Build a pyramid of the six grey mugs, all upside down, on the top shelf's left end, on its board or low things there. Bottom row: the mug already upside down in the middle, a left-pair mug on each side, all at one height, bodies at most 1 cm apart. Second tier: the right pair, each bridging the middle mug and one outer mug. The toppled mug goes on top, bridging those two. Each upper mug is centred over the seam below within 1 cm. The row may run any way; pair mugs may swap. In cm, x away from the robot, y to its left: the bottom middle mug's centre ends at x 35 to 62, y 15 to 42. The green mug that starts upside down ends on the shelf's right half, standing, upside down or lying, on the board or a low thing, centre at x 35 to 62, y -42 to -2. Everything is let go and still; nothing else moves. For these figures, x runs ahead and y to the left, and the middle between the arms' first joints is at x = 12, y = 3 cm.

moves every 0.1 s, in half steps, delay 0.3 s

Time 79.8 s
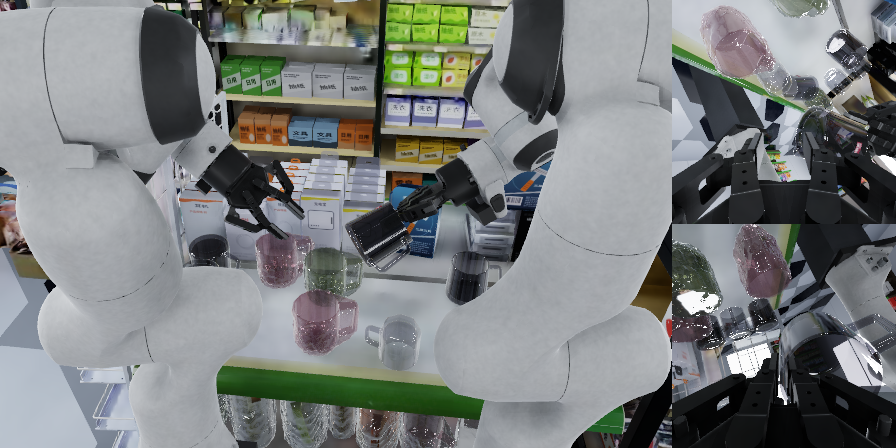C535 R522645459413545481500462408007e564542379 L484641451575563478560450562037e449542361

R505450554486526549493 L561442513544522448500
R513450559490526551493 L560442515546520450500
R519450559494524549493 L555442513546518450500
R520458540497516538493 L545450508537514461500
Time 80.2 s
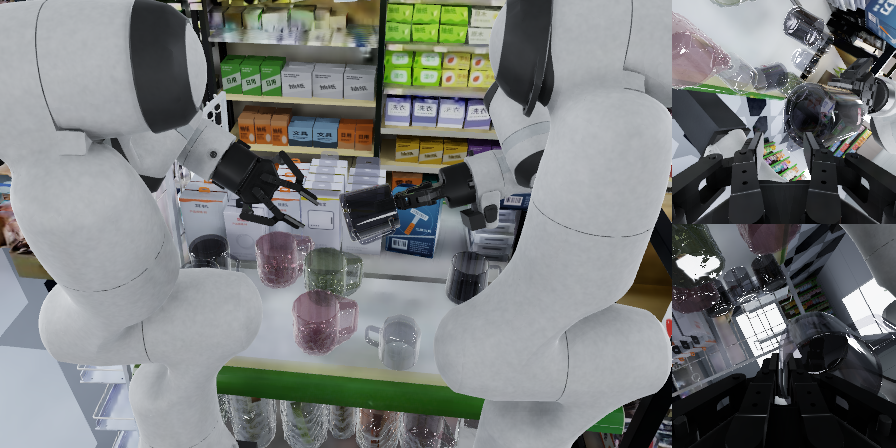C535 R520641467403524493495453412007e565544387 L490636455584550481553428545037e446541365

R523460534499512532493 L541452506533512463500
R523458528501510530493 L537450505533510465500
R520456524500510528493 L537450505531510465500
R520458518500508526493 L534452503527510469500
